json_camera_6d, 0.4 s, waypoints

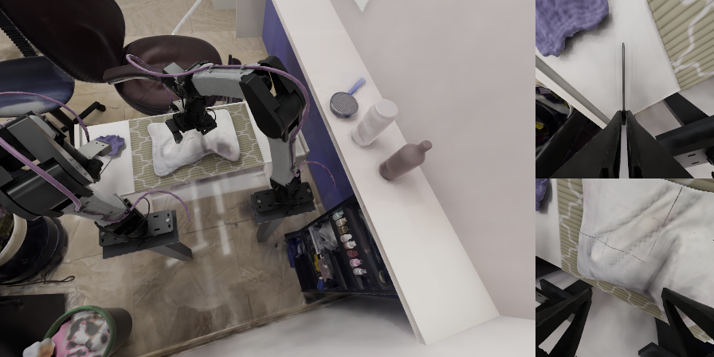R -257 -141 776, -37 47 80, 72 -39 57, 89. L -532 -3 720, -12 40 91, 95 32 -2, 6. Camera 780, 13 -39 -91
{"right": {"position": [-0.257, -0.141, 0.776], "rotation": [-0.582, -0.789, 0.197, 0.724, -0.392, 0.568], "gripper": 0.089}, "left": {"position": [-0.532, -0.003, 0.720], "rotation": [0.294, -0.859, 0.420, 0.948, 0.317, -0.015], "gripper": 0.006}}

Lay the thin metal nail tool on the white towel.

{"right": {"position": [-0.110, -0.106, 0.747], "rotation": [-0.534, -0.842, -0.080, 0.445, -0.361, 0.819], "gripper": 0.090}, "left": {"position": [-0.395, -0.077, 0.738], "rotation": [-0.190, -0.908, 0.373, 0.974, -0.125, 0.191], "gripper": 0.000}}
